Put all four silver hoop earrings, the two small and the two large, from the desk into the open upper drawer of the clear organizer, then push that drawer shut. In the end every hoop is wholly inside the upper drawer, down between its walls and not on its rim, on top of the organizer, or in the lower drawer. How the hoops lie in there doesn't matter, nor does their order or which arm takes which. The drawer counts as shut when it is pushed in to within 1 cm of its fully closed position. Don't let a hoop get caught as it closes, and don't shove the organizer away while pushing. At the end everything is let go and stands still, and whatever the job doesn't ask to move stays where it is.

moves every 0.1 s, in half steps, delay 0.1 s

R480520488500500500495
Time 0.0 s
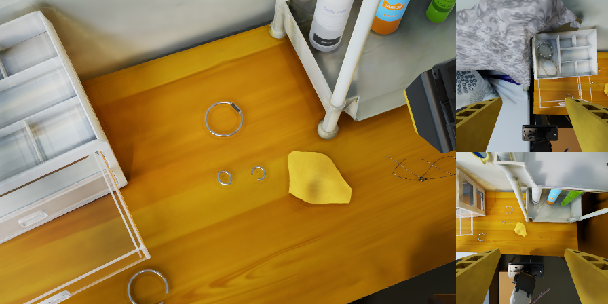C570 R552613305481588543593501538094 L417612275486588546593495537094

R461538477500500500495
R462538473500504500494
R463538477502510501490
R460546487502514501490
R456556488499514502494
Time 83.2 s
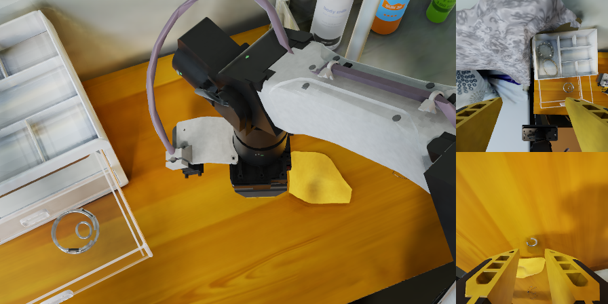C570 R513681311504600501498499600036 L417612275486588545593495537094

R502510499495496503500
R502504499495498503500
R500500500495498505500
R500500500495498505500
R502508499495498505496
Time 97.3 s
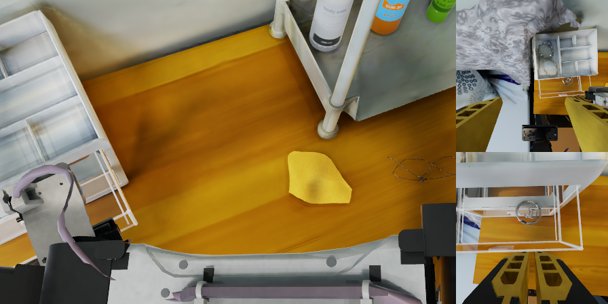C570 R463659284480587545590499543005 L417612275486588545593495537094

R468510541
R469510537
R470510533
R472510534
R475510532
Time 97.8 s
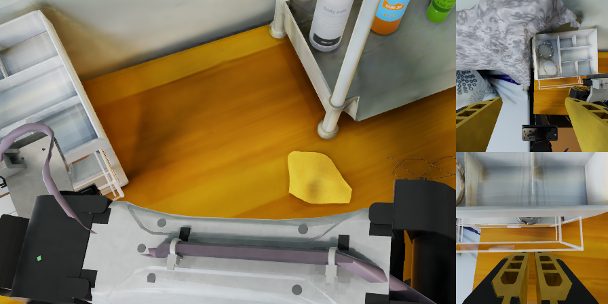C570 R460659291480587544590498544005 L417612275486588545593495537094

R476510529
R474510528
R477512523
R477512523
R479512523
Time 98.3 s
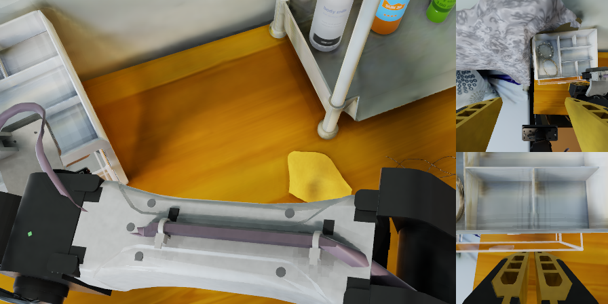C570 R458659294480587544590498544005 L417612275486588545593495537094

R477512525
R480512521
R481512516
R484512512
R484512512
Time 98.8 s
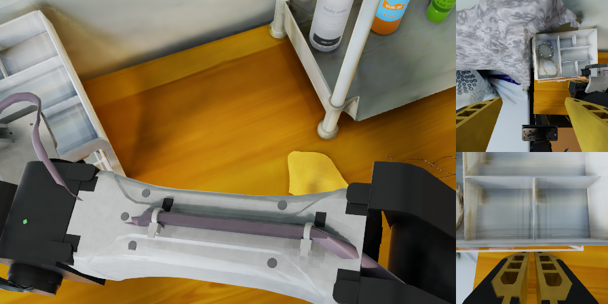C570 R457659296480587544590498544005 L417612275486588545593495537094

R484512512
R484512512
R490510508
R493506502
R496502501
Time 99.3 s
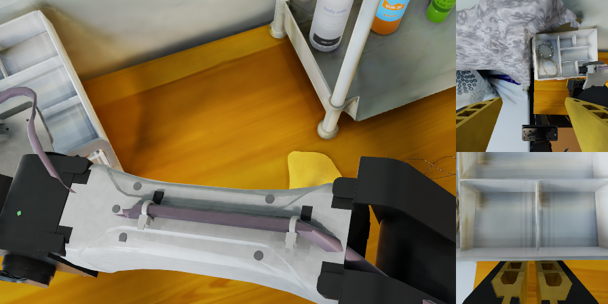C570 R456661297480588543589498545005 L417612275486588545593495537094

hold
hold
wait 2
R509498484500502500505
R518496465500502500505
R524486451500500500526
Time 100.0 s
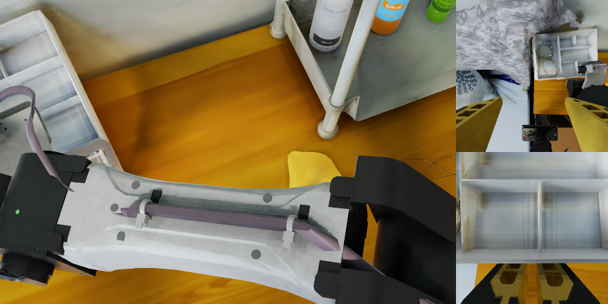C570 R455661297480588543590499544008 L417612275486588545593495537094

R535476441500502500524
R537456440502502501534
R536442450503504503524
R527454468503504505511
R515466483504504507500
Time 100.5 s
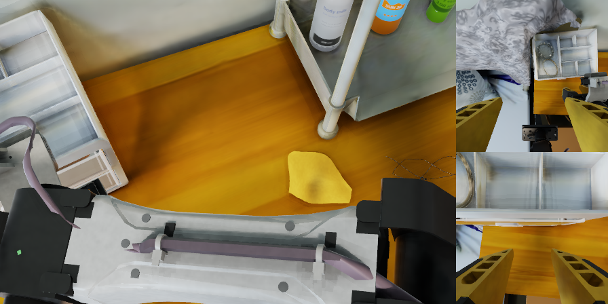C570 R460657288482589542589497545055 L417612275486588545593495537094

R511474491505504505500
R513478491503502505500
R511478489
R511478489
R511484491
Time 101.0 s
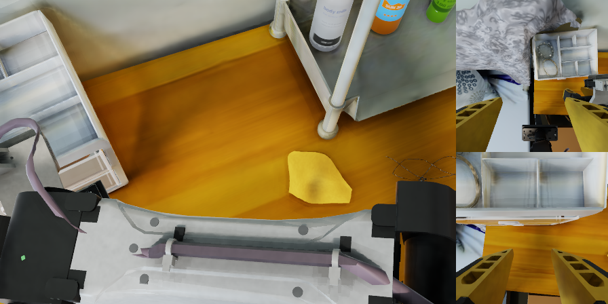C570 R459654287480588543590499544055 L417612275486588545593495537094

R512494495
R511506499
R509510498
R504508499
R501504498
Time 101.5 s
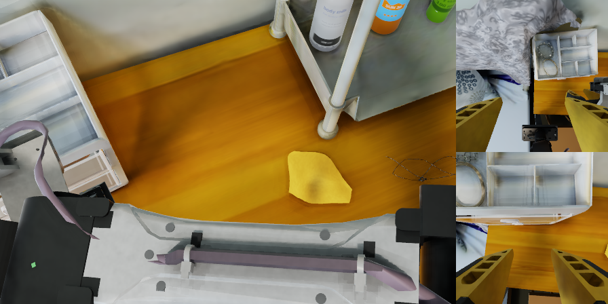C570 R461654287480588543590499544055 L417612275486588545593495537094

hold
hold
hold
hold
hold
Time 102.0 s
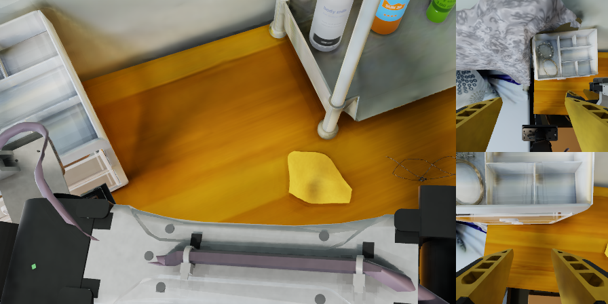C570 R461654287480588543590499544055 L417612275486588545593495537094

hold
hold
hold
hold
hold
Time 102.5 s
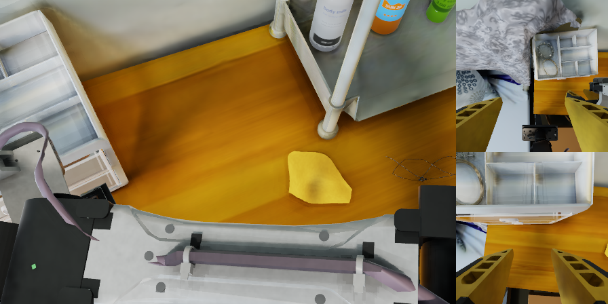C570 R461654287480588543590499544055 L417612275486588545593495537094

hold
hold
hold
hold
hold
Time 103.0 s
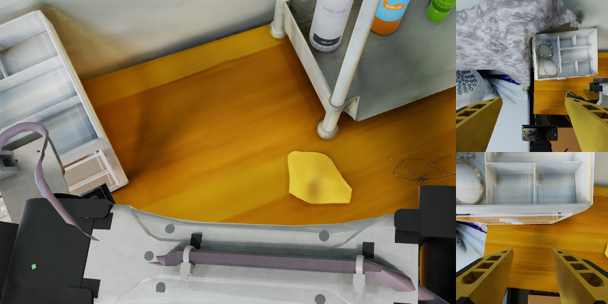C570 R461654287480588543590499544055 L417612275486588545593495537094

done
